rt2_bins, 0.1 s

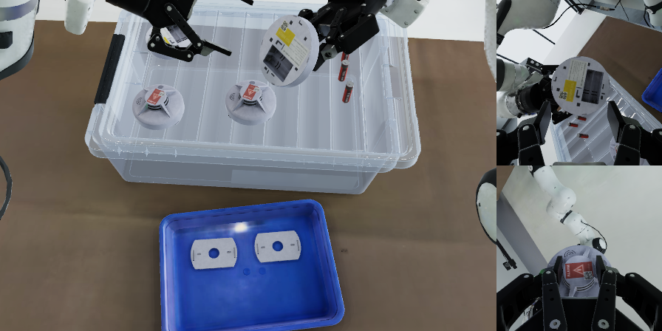R 469 -27 406, -81 58 -11, -56 -69 47, 45. L 462 64 469, -4 -89 -45, -62 38 -69, 66. Camera 1 13 910, 50 4 -87, 7 -100 -1

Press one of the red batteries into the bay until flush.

0 125 127 129 132 129 126 240 134 132 121 130 133 130 63
